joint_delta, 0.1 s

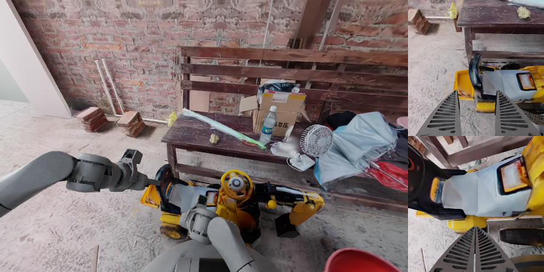R joints -58 10 -28 -91 44 -38 -44, 433 110 284, 48 23 -85, -16 -93 -34, 0. L joints 57 67 5 -127 -100 51 44, 488 274 481, 56 -9 -82, -17 -99 0, 80. Base. Camera 42 28 1059, 80 2 -60, 2 -100 0

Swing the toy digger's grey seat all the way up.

R505499500515499509509500 L479488526515519500492501 B500500500
